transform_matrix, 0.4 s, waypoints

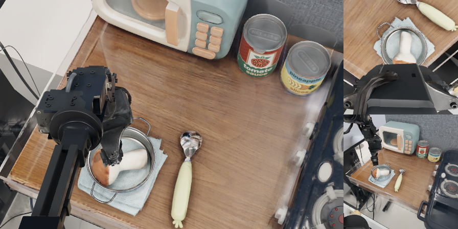R 262 125 110, -2 2 -100, -72 -69 0, 50. Camera 61 -58 770, 37 16 -91, 39 -92 0
matrix: 0.695 -0.719 -0.017 0.262 -0.719 -0.695 0.017 0.125 -0.024 0.001 -1.000 0.110; gripper: 0.050

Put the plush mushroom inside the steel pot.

matrix: 0.695 -0.719 -0.008 0.264 -0.718 -0.695 0.009 0.124 -0.012 -0.001 -1.000 0.116; gripper: 0.051
